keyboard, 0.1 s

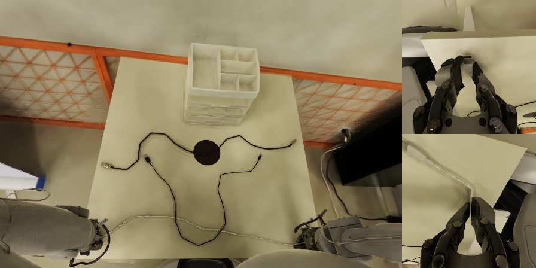R 452 848 32, -1 100 0, 18 0 -98, 2. L -211 848 47, 0 100 0, 3 0 100, 13. Camera 863, 12 89 44, 99 -14 0

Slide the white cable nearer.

R> z12 L> x6
